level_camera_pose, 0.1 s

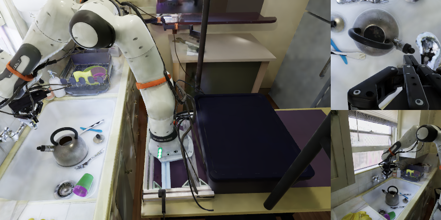R -627 666 674, 1 100 1, -66 1 -75, 0. Camera 852, 0 67 75, 100 0 0
R343666419501600501434501425000

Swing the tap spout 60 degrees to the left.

R340665412500600500419500441000
